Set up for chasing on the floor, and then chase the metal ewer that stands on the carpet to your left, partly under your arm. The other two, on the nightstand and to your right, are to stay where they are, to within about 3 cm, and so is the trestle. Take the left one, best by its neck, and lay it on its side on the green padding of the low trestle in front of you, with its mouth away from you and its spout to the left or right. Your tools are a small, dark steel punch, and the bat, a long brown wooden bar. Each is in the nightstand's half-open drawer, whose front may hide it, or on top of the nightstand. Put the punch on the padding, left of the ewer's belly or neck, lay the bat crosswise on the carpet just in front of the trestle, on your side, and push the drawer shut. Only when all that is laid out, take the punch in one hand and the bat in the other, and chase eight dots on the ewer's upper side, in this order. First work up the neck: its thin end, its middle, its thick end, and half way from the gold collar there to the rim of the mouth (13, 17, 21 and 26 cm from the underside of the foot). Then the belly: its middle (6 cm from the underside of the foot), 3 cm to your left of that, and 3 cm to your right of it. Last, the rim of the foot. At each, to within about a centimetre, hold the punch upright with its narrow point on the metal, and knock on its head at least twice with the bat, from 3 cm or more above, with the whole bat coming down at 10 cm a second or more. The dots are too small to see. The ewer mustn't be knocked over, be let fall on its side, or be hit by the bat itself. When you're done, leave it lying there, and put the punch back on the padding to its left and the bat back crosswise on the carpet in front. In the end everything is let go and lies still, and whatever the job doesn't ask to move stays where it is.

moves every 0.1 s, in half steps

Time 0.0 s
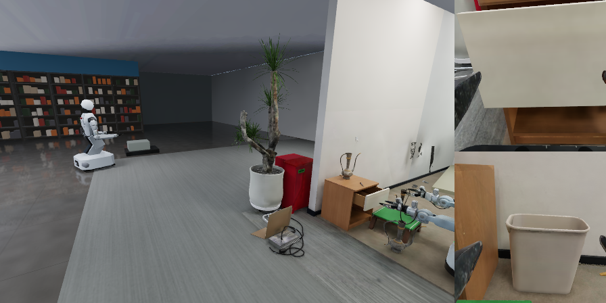C514 R946721750448506585584488552102e999715607 L846724690448505585585509551102e927716545

R486502477492488490500 L502474508491514495500
R473504456485478482500 L504448516485528491500
R467494445485474479500e591476543 L496412519485532493500e367496476
R464494443485472479500e593476558 L498414520485532493500e354494487
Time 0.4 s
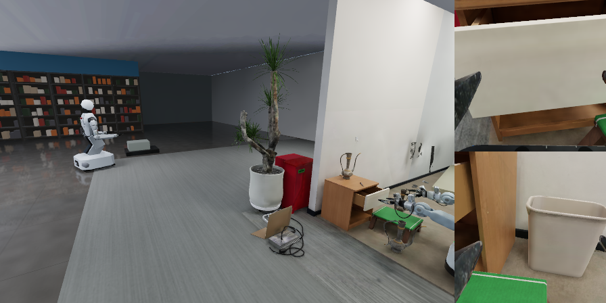C514 R941723743438523576574484565102e999713611 L847716692466519592594506533102e912715543

R462494442485470479500 L501416522483534497500
R462494442482472480500 L499418521483532494500
R463492445485474479500 L493426519483532497500
R462488447486472480500 L492436521484532500500e322428505
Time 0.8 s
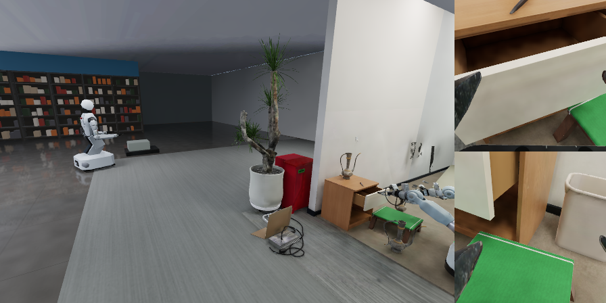C514 R935724733431540561560483579102e999711621 L849704696488531594599504511102e888713547

R463492445484472481500e528496589 L487458518484532504500e315396489
R464492448485472479500e609412715 L485480514481532512500
R462492447485472479500 L486490515482532510500
R472508441485468470500e583314793 L486488515482532510500e384388521
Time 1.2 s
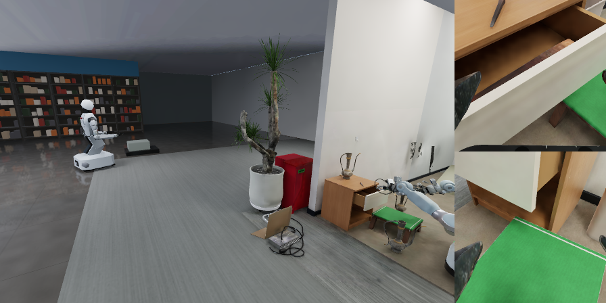C514 R925723721427556539540490591102e999696657 L848697699512544589598508483102e855692548

R474512438485468467500e523318752 L484486516482532510500e391376526
R476508446485470470500e478340699 L482490515481534512500
R472500450485470475500e448368656 L482488517482534510500
R471502452483470474500e431370638 L481486516482532510500
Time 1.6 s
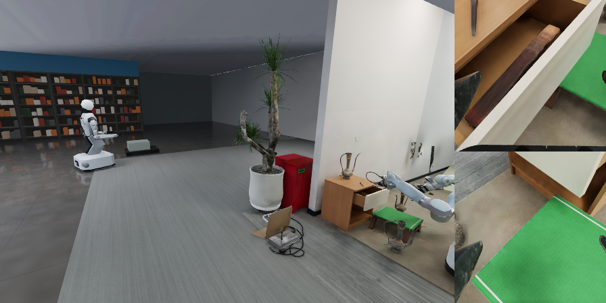C514 R920725709431570519522495597102e999671692 L847695701528555579591511460102e839675555

R471504455484468472500e418368625 L481482519485532510500e455448575
R469506451484466472500e402364616 L483482520485532510500e461452584
R468514453486466480500e411396589 L481484519482532510500
R467522462488466488500e423432561 L486480520483532509500
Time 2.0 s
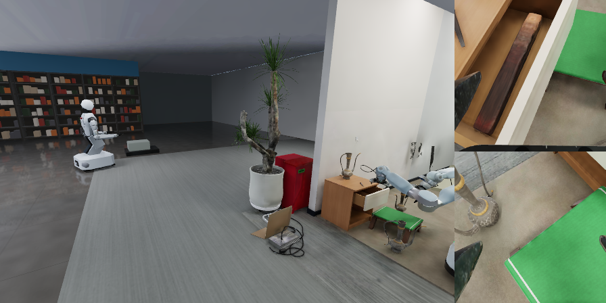C514 R912726696440580493498507600102e999652712 L845693703543568560575510435102e831665574

R468534476492470502500 L485480521483532509500
R464542474492472514500 L485482521483532509500e483438595
R466552470491474518500 L487480522485532510500e483406586
R466556470490474520500e464518513 L481482516484532511500
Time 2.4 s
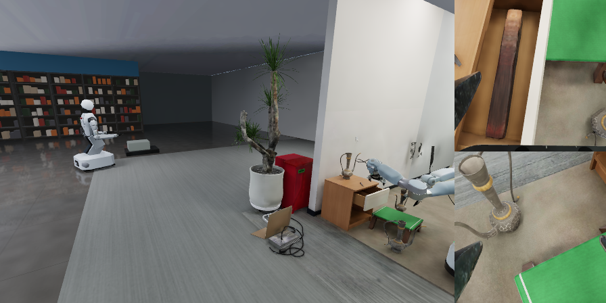C514 R903733689435571475475510596102e999652716 L844689706551576540556506417102e828652592

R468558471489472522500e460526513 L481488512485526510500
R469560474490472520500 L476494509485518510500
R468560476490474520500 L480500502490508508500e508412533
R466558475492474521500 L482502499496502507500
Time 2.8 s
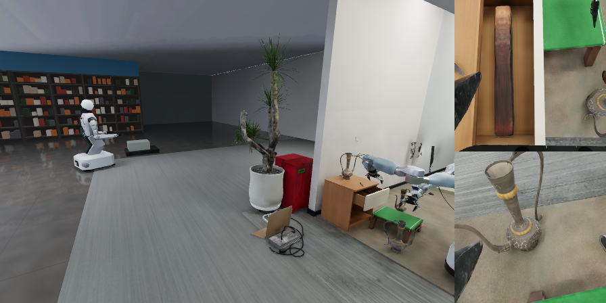C514 R895742682431557456453510588102e999659718 L842687708552581528545502411102e828631602

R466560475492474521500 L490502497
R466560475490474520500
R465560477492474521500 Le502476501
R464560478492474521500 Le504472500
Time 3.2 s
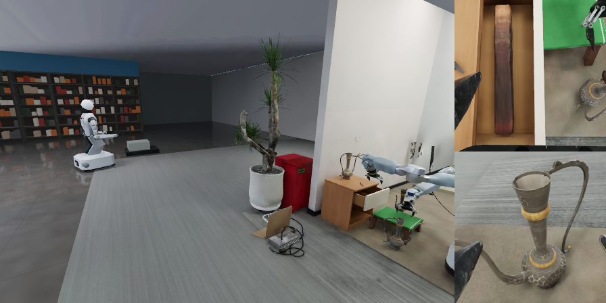C514 R887751674433542438434506575102e999671717 L842687708552581528545502411102e829629602

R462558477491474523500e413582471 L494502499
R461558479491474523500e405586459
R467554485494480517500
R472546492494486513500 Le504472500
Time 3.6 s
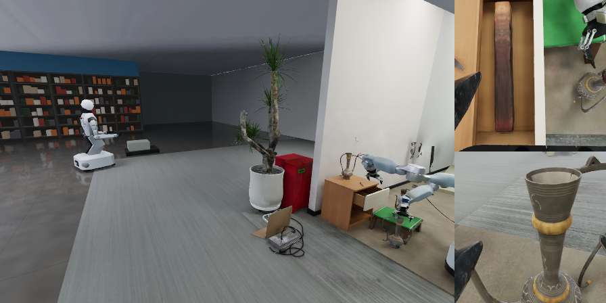C514 R881760668441528424421499561102e998685711 L842687708552581528545502411102e829628602

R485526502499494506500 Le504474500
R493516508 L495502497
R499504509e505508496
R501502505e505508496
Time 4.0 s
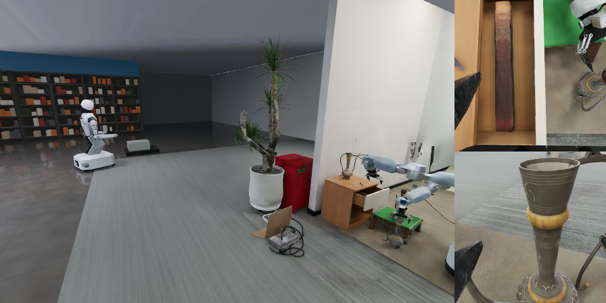C514 R879762668442527423420497560102e994688708 L841688708551581528545502411102e829625602

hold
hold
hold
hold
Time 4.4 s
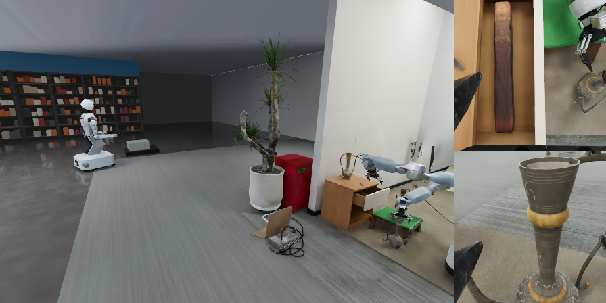C514 R879762668442527423420498560102e994689708 L842688708551581528545502411102e829625602

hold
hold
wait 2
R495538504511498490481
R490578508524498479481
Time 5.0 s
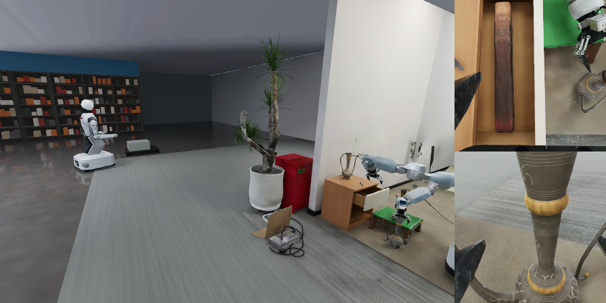C514 R879768669443534425420499560092e993689708 L842688708551581528545502411102e829625602

R486574508526498480474
R489556507520496486485
R494530506511498493491e488508493
R496510502e501508494
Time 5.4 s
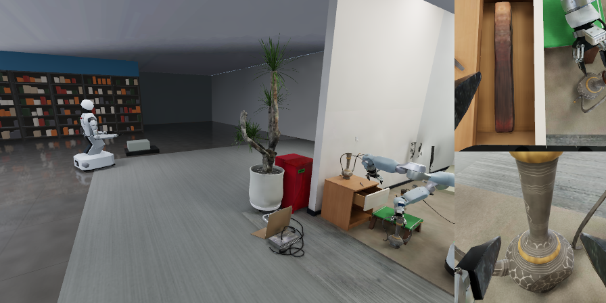C514 R878778671448548429419498558072e988688708 L842688708552581528545502411102e829625602

R497496498
R499496495
R498496496
hold
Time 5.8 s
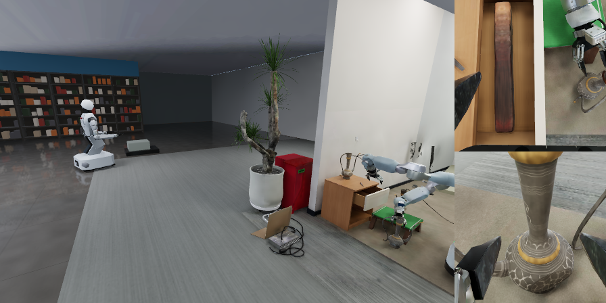C514 R878778670448547429419498558072e988689707 L842688708552581528545502411102e829625602

hold
R480512474500500500489
R463526450499500502489
R462532440500498500484
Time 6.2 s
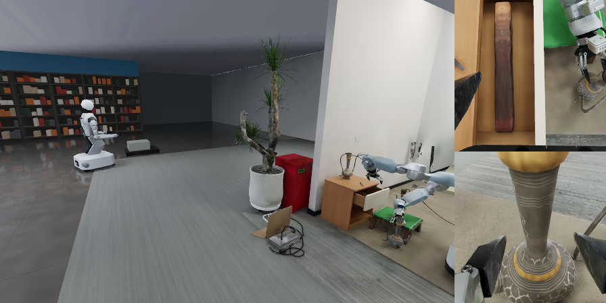C514 R872780664447547429419498558062e984691704 L842688708552581528545502411102e829625602

R471534455501500498490
R480524474501500498490
R487518478500500500494e488520477
R495512492500500500460e498516485
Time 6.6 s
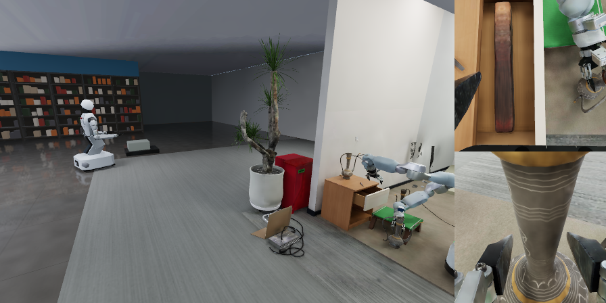C514 R869784658448547429419498558046e980694700 L842688708552581528545502411102e829625602

R498504496498500499460
R499502502500500500460
R500502500500500500472
R500500500500500500472
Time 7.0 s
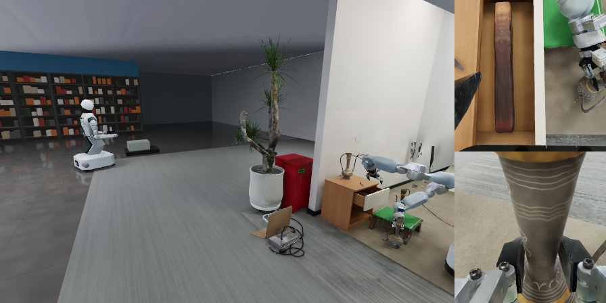C514 R868785658448547429419498558028e981695700 L842688708552581528545502411102e829625602

R500500500500500500472
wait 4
R498482503501502498490
R499464506501504498490
R496428507500514496490
R486398503501524494490
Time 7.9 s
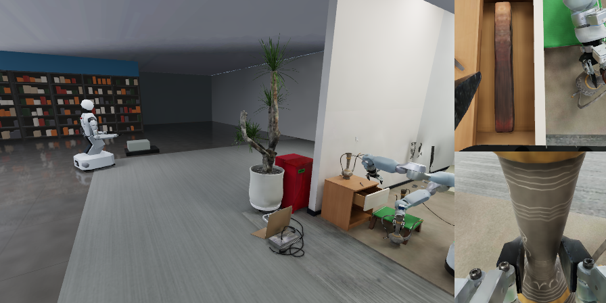C514 R870780662445552435425502566028e988691705 L842688708552581528545502411102e829625602

R489384496499526495490
R493388491498526496490e582476526
R502404497499526495490e578486514
R505412503499528495490
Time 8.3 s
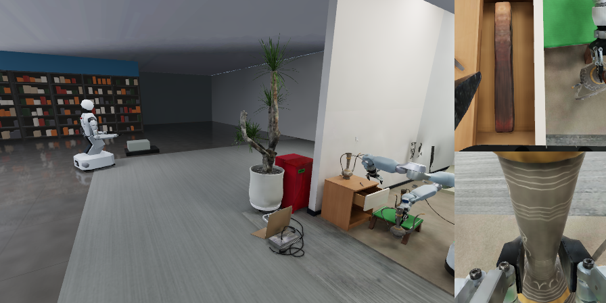C514 R871765666436558449441506581028e999686711 L842688708552581528545502411102e829625602

R505414503499528495490
R505416503499528495490
R505418503499528495490
R507418504499526495490
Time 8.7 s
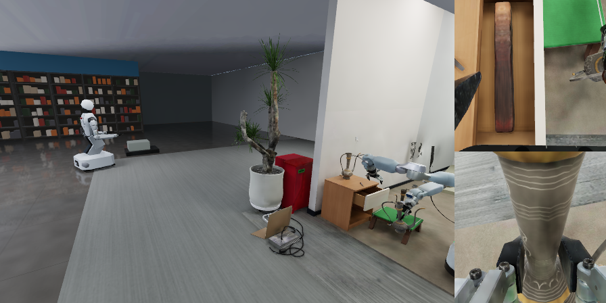C514 R874753670432564465462510592028e999684711 L842688708552581528545502411102e829625602

R512424507499526495490
R513428510501528494490
R525444513501528494490
R534454513499528495490e531476507
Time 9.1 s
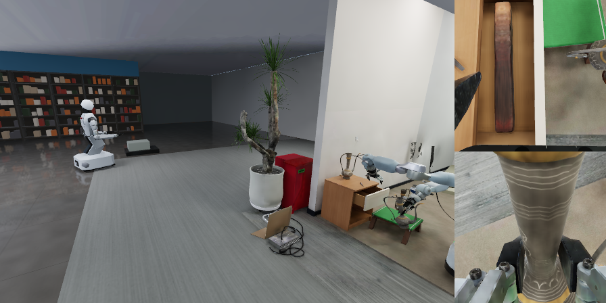C514 R878745674431569479481510598028e999684710 L842688708552581528545502411102e829625602

R546472521500528493490e535468512
R552478526503526490490
R556482524501528491490
R552482522501528494490
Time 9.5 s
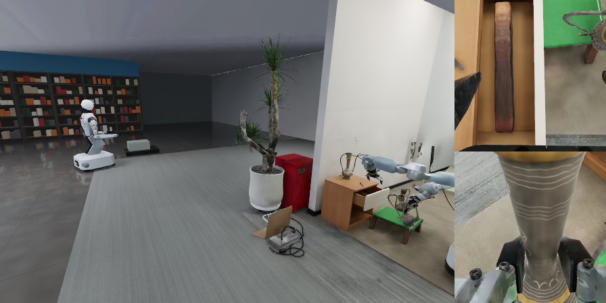C514 R892744682435576497507510599028e999680710 L842688708552581528545502411102e829625602

R553484525502528492490e526474504
R553484525501528491490e518466513
R552482529502528492490
R552484529502530492490
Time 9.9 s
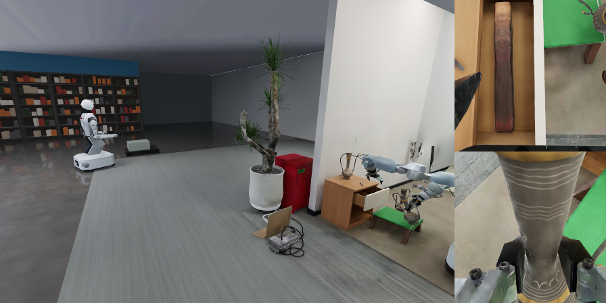C514 R905744690443581512530507595028e999677710 L842688708552581528545502411102e829625602

R553488527501530491490e511480504
R551486528501528491490e507474511
R552486534503528490490
R553486532503528490490
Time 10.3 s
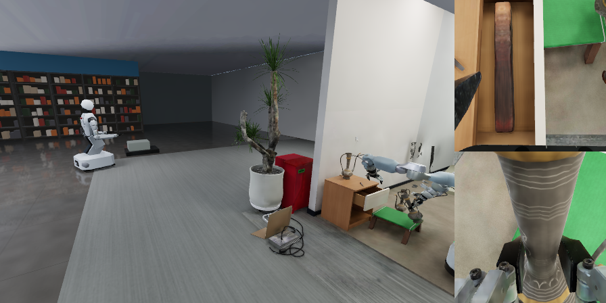C514 R917743696454586524551503586028e999674710 L842688708552581528545502411102e829625602

R552488529503528490490
R551488531502530492490
R553490532501530491490e504486505
R555490533502530489490e502482508
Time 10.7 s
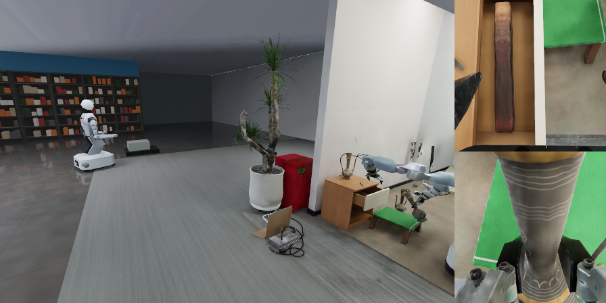C514 R930743703469589533569497573028e999673710 L842688708552581528545502411102e829625602

R553490536503528490490
R552492534503528490490
R553504527503530490490
R549514523502530489490
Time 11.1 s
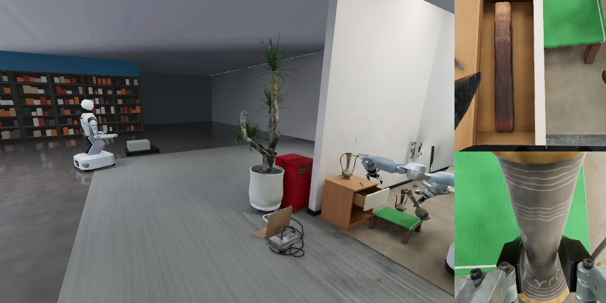C514 R942745708484591539583491556028e999671712 L842688708552581528545502411102e829625602

R540522515502524489490e455424548
R531514523505518491490e455430540
R514504515505508496490
R502498508
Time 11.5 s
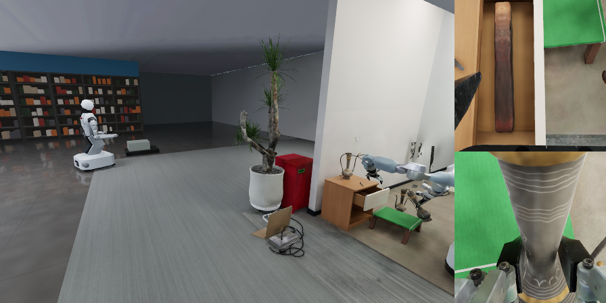C514 R948748710493591541588485546028e999661718 L842688708552581528545502411102e829625602

R495494504
R496494502
R498494503
R497494505
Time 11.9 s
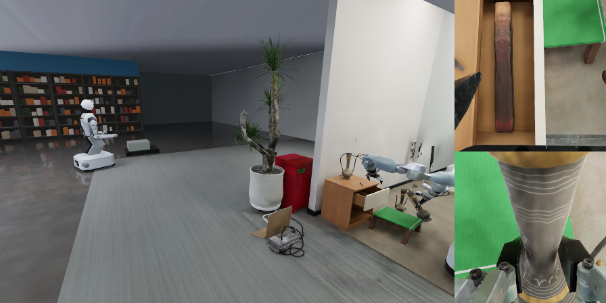C514 R948748710493591542588485546028e999661718 L842688708552581528545502411102e829625602

R497496501
hold
hold
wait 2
R485510517501498494490 L501528498497498505482
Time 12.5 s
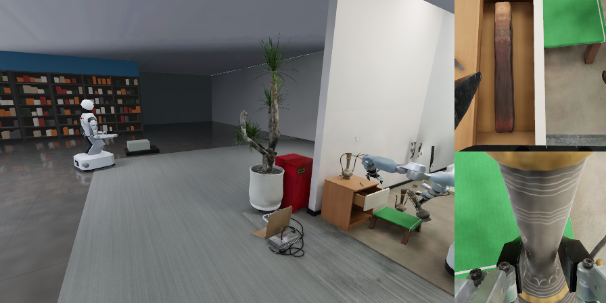C514 R948748711493590542587485547028e999661718 L841688708551581528546502411099e829625602

R469520533502494489490 L501558498495498509482
R457532549504492486490 L506576494492500509468
R455540555504494486490e424478522 L504576493492502509477
R455548555502492485490e419470522 L506574494492502509469
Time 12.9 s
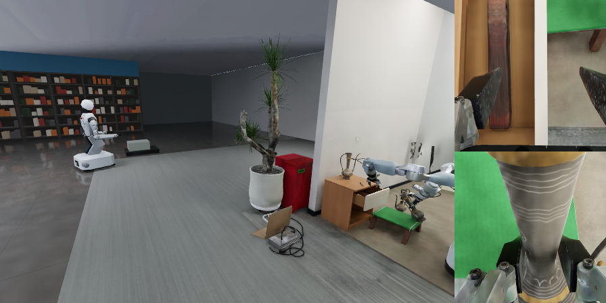C514 R938754718498590543582477552028e999660721 L841701707545586525546502411065e829627603

R459548560503488483490 L505574496493500508480e502504513
R467556555503488483490 L507566497495500504483e503506511
R471562548500488484490 L503558495498502503492
R485568549498496487490e445498502 L503542499499502502493
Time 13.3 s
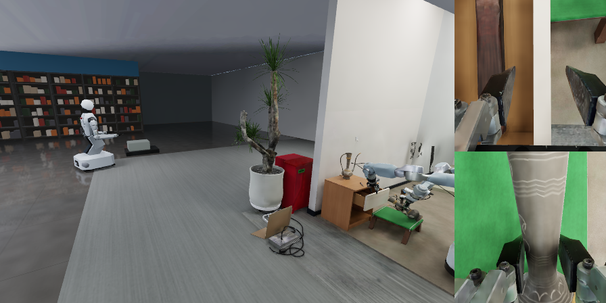C514 R930764728503590544574469559028e999660722 L842713707542588523546502411045e829629604

R500570551497504489490e452498499 L504534498498500499495
R514560550497510489490 L502522501
R522552546496514491490 L500516500
R522540534497514493490 L500508500500500500470
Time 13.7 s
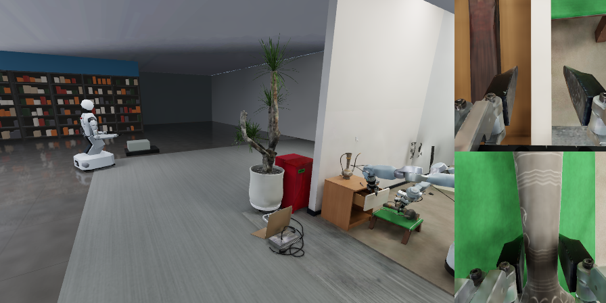C514 R931774736510591541576466556028e998660722 L842717707542588523546501411037e829630605

R522532525496510495490 L500504500500500500470
R513518513498504496490e490494501 L500502500500500500478e502488504
R510510506e492492502 L501502498500500500494e502488504
R510506503
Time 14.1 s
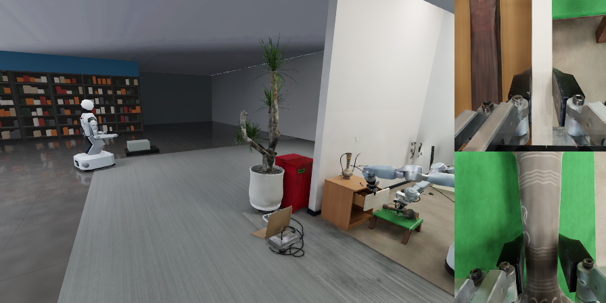C514 R932777738512591540576466555028e997660722 L842717707542587524546502411016e829629605

R510506503 L501502498499502502495
R510506503 L501502498498500499495
R510506503 L501502498498500499506
R508504502
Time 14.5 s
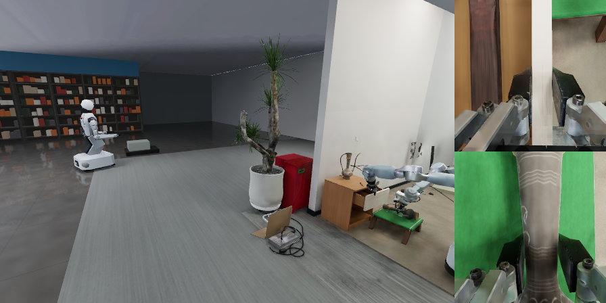C514 R932777738513591540576466554028e997660722 L842717707543587523546501411016e829629605

R506504501
R504502500
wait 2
R501500498500500500524
R498496499500500500524
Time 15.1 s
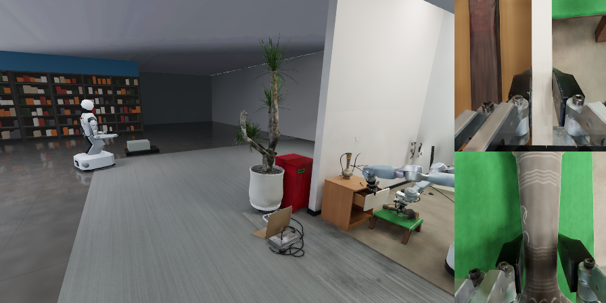C514 R933777739513591540577465554037e997659722 L842717707543587523546501411016e829629605

R497470486500500500526
R491442472499498502511
R494426471497488510506e531440514 L516502473
R506424475494480513500e557430513 L531502444
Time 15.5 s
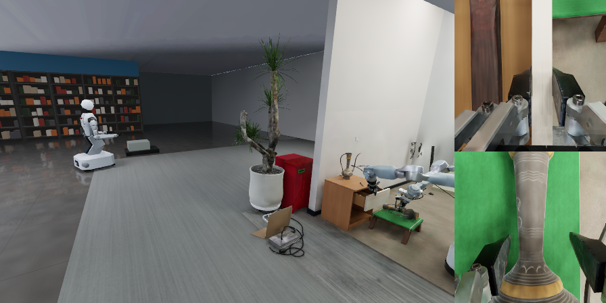C514 R934766736509591540575468557056e999653723 L843717704542588524546502411016e829629602

R521420485496472514500 L536502436
R519420484494466517500 L532502447
R511418486493466519500 L521502466
R497416489493466519500 L515502474
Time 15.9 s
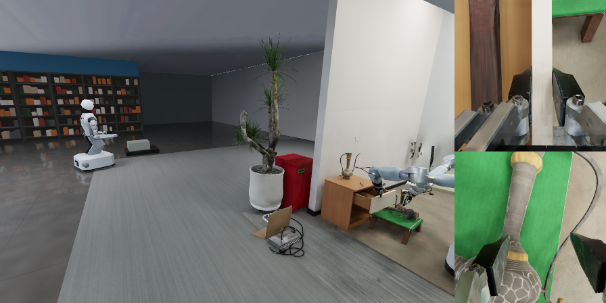C514 R937751735490593536564478574057e999640723 L848717695543587523546501411016e827628593

R482414491493464519505 L508502486500500500525
R477412496496466519505 L506500494500500500525
R474412501496466519506 L500452500500500500518
R472412500495466520500 L498404503502500501505
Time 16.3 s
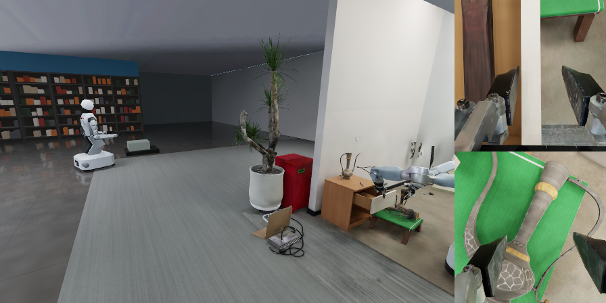C514 R933735735470592527545488589062e999632717 L849713692543588521545499411039e827626591

R475410503495468520500e560456466 L495380516506496501500
R476410502496466519500e549454469 L496386519504494500500
R479410508497466517505 L489426538504484500500
R479414511496468519505 L482458561505472499500
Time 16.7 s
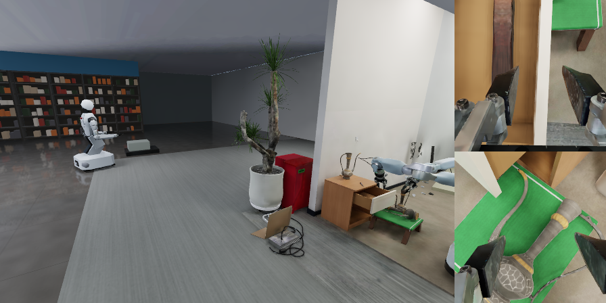C514 R928718735453587514522497597066e999625711 L848696698541587527553501415039e828621590

R482426510495474516505 L480484568507466497500
R486442508497480512500 L478490571507462497500
R491468507499490506500e499466495 L481494570505462496500
R495486501e489460498 L482492573505464499500
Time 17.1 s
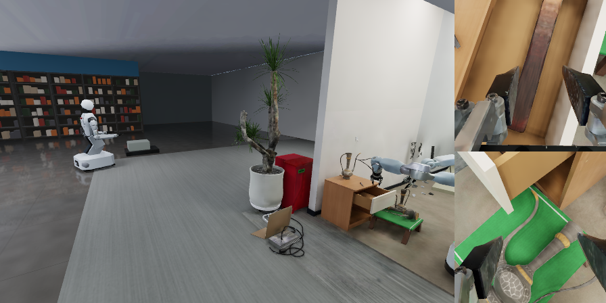C514 R926709736446584507512500599069e999622708 L844695712534585540574502432039e828622594

L480492572505464499500e504496528
R499498497 L483492571507464497500e506494529
R496498495 L477494570505462499500
R496498495e485462498 L479494569504462498500
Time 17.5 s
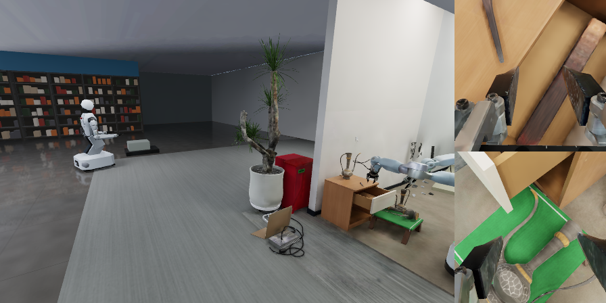C514 R926709736446584506511500599069e999619708 L841694727523583551589502455039e830622600

R496498495e480452498 L480496579505466496500
R504500500 L469502586504466500500
L466506580503470499500e526478565
Re484462495 L473506568502478501500e526486562
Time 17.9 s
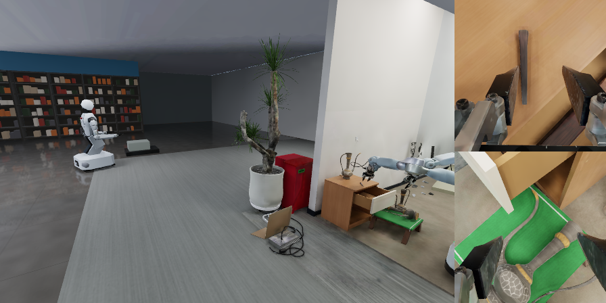C514 R925709736446584506511500599069e999614708 L838696743514582556597501475039e834617612

Re483458497 L476498539502488504500
L489496514
L493496503
L496496502
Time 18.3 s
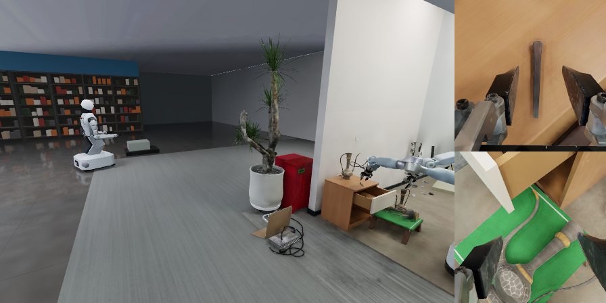C514 R926709736446584506511500599069e999610707 L836696746511581557598502478039e835617615

L498496503
L498496503
hold
hold
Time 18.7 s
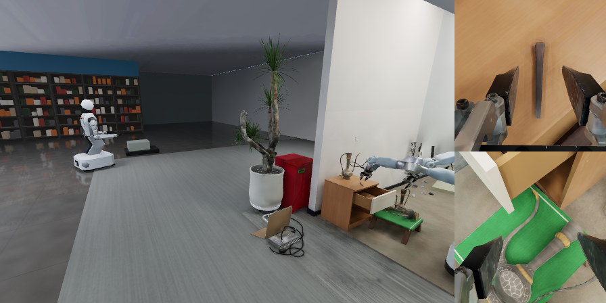C514 R926708736446584506511500599069e999610707 L836695746511581557598502478039e835617615

hold
hold
hold
L503528507501504498489
L503556514501508498489
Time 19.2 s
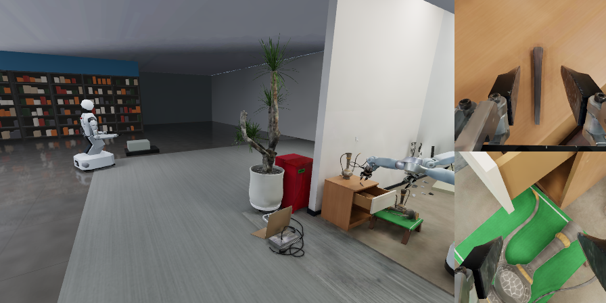C514 R926708736446584506511500599069e999609707 L837698748513580558597502476034e835617616

L499564506497504501488
L496550500497502501493e510496522
L497528501500500500495e511484516
L491522495
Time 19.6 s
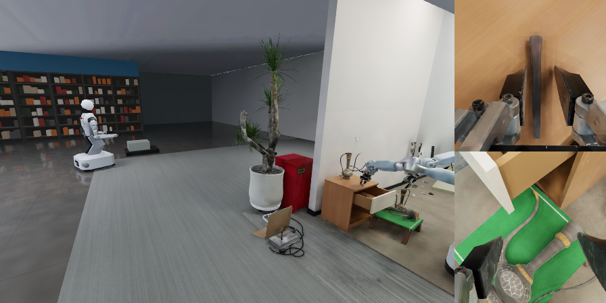C514 R926708736446584506511500599069e999609707 L837706748514581557597501475024e837619620

L492510498
L498504499
hold
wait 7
L499502497498500499476
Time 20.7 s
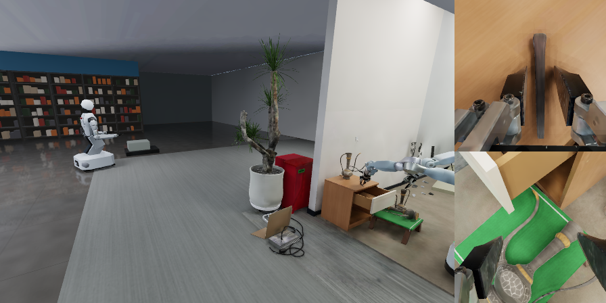C514 R926708736446584506511500599069e999609707 L837707748514581557597501475019e837618620

L499502497498500499476
L498502499499500502486
L498500499499500502491
L500500500500500500491
